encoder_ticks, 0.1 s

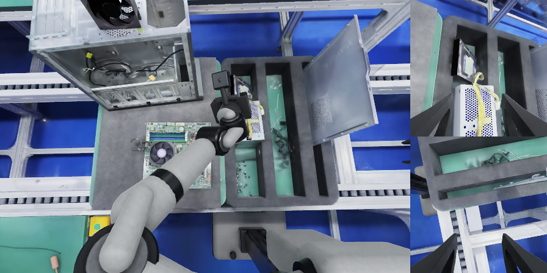R joints -99 107 -91 -137 31 22 -66, 290 -223 252, 7 41 -91, 98 -17 0, 46. L joints -84 69 -102 -116 120 -6 13, 475 181 169, 71 -30 -64, 1 -90 43, 49. Torso joints 672. Base. Camera 212 272 770, 23 1 -97, -1 -100 -1
925,3267,1011,495,2398,2297,1292,46,1088,2835,886,732,3415,1985,2201,49,672,0,0,2048

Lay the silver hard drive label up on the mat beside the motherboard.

925,3267,1011,495,2398,2297,1292,46,1115,2780,909,783,3428,1989,2207,50,672,0,0,2048
